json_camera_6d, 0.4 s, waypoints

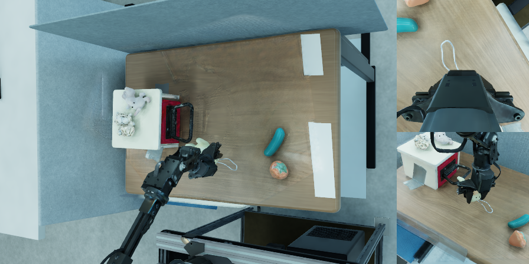R 34 64 954, 49 0 87, -55 77 31, 27. Camera 913, -50 0 -87
{"arm": {"position": [0.034, 0.064, 0.954], "rotation": [0.673, 0.632, -0.383, -0.551, 0.775, 0.310], "gripper": 0.027}}

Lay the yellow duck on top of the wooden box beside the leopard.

{"arm": {"position": [-0.016, 0.047, 0.944], "rotation": [0.843, 0.223, -0.489, -0.197, 0.975, 0.105], "gripper": 0.021}}
